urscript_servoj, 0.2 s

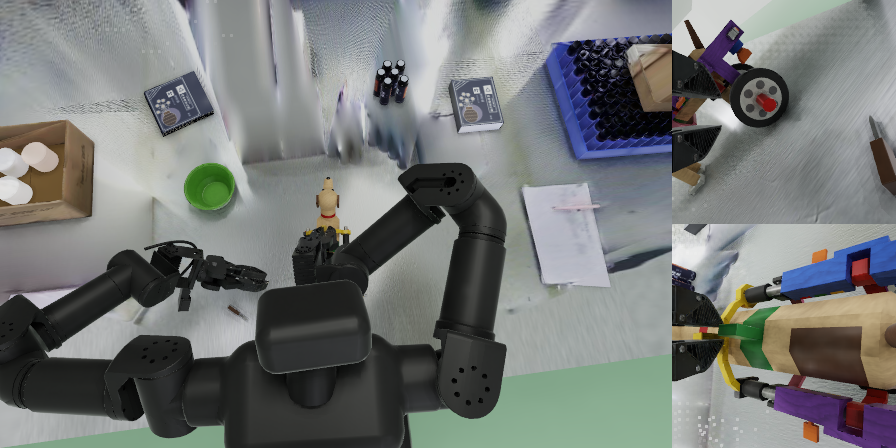R joints -98 -18 124 -136 47 39 95, 344 -16 182, 56 -17 -81, 7 98 -16, 12. L joints -44 81 -80 -118 -112 -20 41, 238 153 111, -10 -85 -52, 76 27 -59, 27. Camera 43 -41 1224, 30 -1 -96, -4 -100 -1
servoj([-1.7153, -0.3149, 2.1619, -2.3761, 0.8257, 0.6726, 1.6544]) # right
rq_move(226) # right
servoj([-0.7688, 1.4177, -1.3999, -2.0636, -1.9516, -0.3514, 0.7186]) # left
rq_move(192) # left

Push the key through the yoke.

servoj([-1.7167, -0.3148, 2.1623, -2.3775, 0.8257, 0.6731, 1.6543]) # right
rq_move(255) # right
servoj([-0.7916, 1.5056, -1.4000, -2.2059, -2.2765, -0.3318, 0.7107]) # left
rq_move(194) # left
